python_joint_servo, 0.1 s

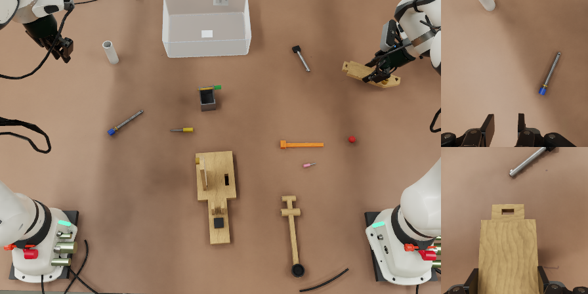R joints 12 26 -21 -121 57 131 -121, 557 -526 70, 8 50 -86, 94 -32 -10, 65. L joints -41 -25 25 -136 12 114 5, 426 446 332, 0 -1 -100, -42 -91 0, 30. Camera -239 -15 1154, 42 1 -91, 0 -100 -1
right.servo_j([0.202, 0.461, -0.366, -2.118, 0.997, 2.292, -2.113])
right.gripper.move(0.065)
left.servo_j([-0.708, -0.442, 0.445, -2.369, 0.217, 1.992, 0.094])
left.gripper.move(0.030)

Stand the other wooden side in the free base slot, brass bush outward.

right.servo_j([0.232, 0.406, -0.376, -2.155, 0.966, 2.224, -1.946])
right.gripper.move(0.026)
